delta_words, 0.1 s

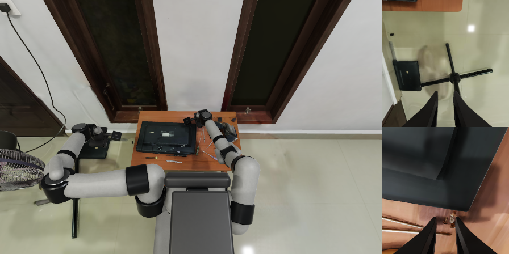R 67 1175 773, -2 100 9, -24 -9 97, 21. L -440 968 516, -1 100 1, 0 1 -100, 17. Camera 1191, 0 84 54, 100 -1 0

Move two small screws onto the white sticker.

R down 2 away 3 tipaway 0 open 1 L right 0 open 1
